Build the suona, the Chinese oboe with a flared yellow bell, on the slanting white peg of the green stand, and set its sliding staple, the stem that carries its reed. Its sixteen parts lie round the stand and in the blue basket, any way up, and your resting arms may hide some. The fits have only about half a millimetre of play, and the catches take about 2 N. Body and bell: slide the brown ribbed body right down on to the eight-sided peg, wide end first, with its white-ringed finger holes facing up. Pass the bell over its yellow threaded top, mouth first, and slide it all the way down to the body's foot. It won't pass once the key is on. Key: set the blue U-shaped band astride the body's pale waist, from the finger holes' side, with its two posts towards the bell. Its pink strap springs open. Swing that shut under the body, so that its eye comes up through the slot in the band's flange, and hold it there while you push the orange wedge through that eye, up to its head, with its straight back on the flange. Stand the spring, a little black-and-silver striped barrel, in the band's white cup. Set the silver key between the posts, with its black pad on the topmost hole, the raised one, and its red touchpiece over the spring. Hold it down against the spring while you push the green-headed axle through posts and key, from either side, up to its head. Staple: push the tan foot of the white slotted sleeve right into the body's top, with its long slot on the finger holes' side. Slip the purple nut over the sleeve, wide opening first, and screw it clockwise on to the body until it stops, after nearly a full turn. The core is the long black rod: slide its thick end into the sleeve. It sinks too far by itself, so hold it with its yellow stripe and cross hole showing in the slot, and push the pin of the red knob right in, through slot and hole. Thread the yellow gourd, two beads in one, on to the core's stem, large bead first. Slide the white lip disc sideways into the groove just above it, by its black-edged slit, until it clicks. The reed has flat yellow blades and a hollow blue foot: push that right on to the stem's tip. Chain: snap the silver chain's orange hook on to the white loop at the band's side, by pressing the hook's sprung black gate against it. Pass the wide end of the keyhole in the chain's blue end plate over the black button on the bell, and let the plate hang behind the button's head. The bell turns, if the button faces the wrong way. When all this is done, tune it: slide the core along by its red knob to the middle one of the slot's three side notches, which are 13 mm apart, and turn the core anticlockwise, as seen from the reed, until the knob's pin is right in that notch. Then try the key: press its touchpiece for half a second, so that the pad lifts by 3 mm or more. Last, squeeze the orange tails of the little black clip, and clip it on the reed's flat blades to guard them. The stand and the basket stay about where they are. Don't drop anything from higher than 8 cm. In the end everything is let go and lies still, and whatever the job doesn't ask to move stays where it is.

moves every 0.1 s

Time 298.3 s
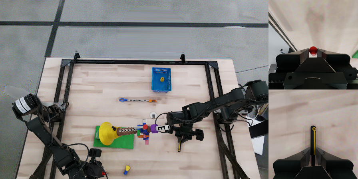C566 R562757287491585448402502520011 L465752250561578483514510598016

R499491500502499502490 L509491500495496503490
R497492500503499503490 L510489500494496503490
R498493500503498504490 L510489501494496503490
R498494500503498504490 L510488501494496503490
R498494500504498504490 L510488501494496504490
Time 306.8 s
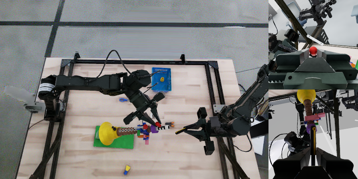C566 R551696293400499502498486401011 L526683294563531429424546454016

R499484499511494511490 L501502501
R499488499509496507490
R499488499509496507490
R499486500510495509490
R499488500509495508490
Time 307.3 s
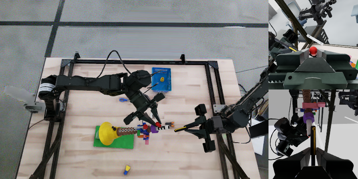C566 R550690292401486492508504400011 L526683294563531429424546453016

R500489500507496508490
R500488500508496508490
R500487499509495508490
R499489500508496507490
R500490500507496507490
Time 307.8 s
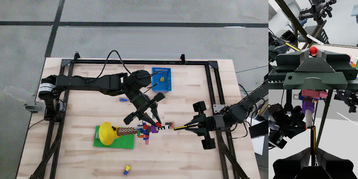C566 R549686292404477483513517402011 L526683294563531429424546453016

R500491500507497507490
R500491500505497505490
R500492500505497505490
R500492500505498505490
R500493500504498504490
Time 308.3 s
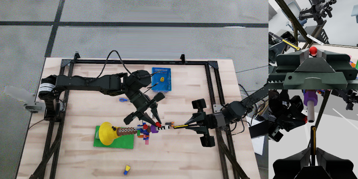C566 R549682293408470475516528405011 L526683294563531429424546453016

R500494500503498503490
R499496499502498503490
R498497500502499503490
R497498501
R498498500
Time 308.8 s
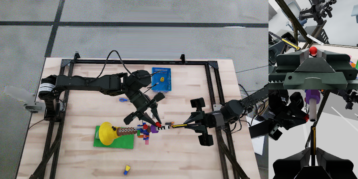C566 R548681293409468473517532407011 L526683294563531429424546453016

R498499500
R497500500
R497500500
R497501500
R498501500
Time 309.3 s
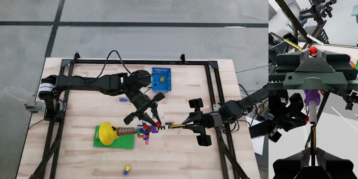C566 R546681293409468473517532407011 L526683294563531429424546453016

R498501500
R497501500
R498500501
hold
hold
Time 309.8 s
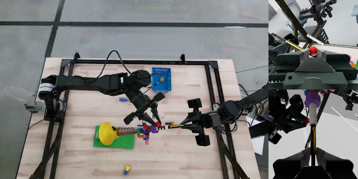C566 R545682293409468473517532407011 L526683294563531429424546453016

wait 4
R500499500500500501490
R499499500499500501490
R499500499499501501490
hold
R499501500499501501490
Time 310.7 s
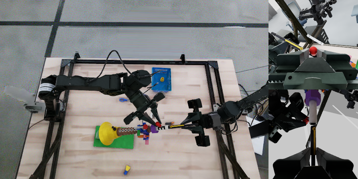C566 R545682293410466474516531406011 L526683294563531429424546453016

R499502501
R499500501499501501490
hold
R499501500
R498501500499501500490
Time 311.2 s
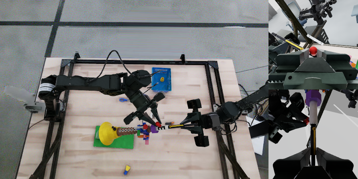C566 R544682293410464475514530406011 L526683294563531429424546453016

R497502500
R497503501
R497503501
R496504500
R497504500
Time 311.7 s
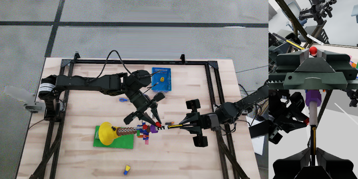C566 R543682293411463475514530405011 L526683294563531429424546453016

R499503500
R499502500
R499502500
R499502500
R499503500
R499503500
R499503500
R499503501
R499503500
R500502500
R499503500
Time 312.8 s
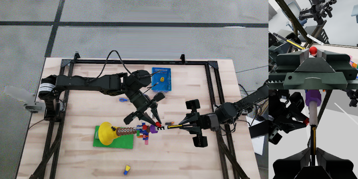C566 R543682293411463475514530406011 L526683294563531429424546453016

R499503501
R499503501
R499503500
R499503500
hold
R500503501
R500503501
R499503501
R499503500501500498490
R499503500
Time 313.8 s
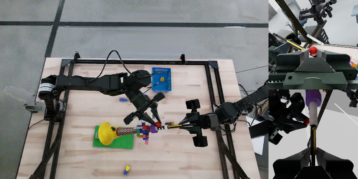C566 R543682293410463475514530406011 L526683294563531429424546453016

R500502500
R500503500
R499503500501501499490
R499503501
R499502501
